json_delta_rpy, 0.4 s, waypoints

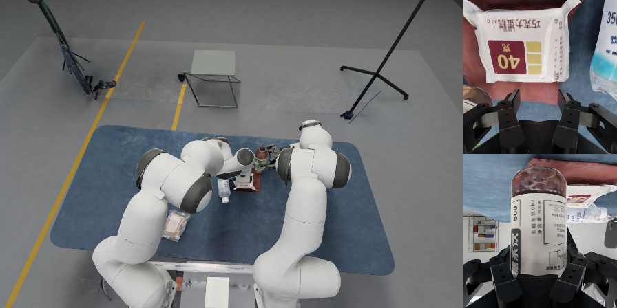R 565 -201 115, -8 97 -25, -100 -8 0, 63. L 541 -104 43, 37 1 -93, -2 100 0, 50. Camera -115 -35 1162, 56 -2 -83, 1 -100 3

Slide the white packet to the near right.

{"right": {"position": {"x": 1.2, "y": -0.8, "z": -29.5}, "rotation": {"roll": -0.3, "pitch": 0.1, "yaw": 0.8}, "grip": 0.35}, "left": {"position": {"x": -0.8, "y": -3.1, "z": -13.4}, "rotation": {"roll": 0.2, "pitch": 0.3, "yaw": 0.0}}}
